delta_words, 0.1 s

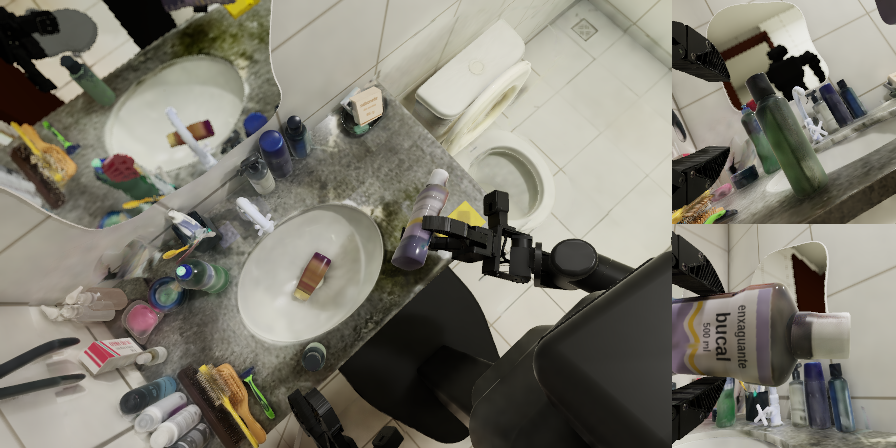R 149 732 143, -95 -24 21, -26 97 -5, 86. L -61 784 -167, -53 -8 84, -45 87 -20, 72. Camera 912, 0 98 20, 100 0 0

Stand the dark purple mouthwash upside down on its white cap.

R right 2 up 8 near 21 tipnear 18 tipleft 4 close 41 L right 13 down 29 tipnear 6 cw 4 tipleft 16 close 1
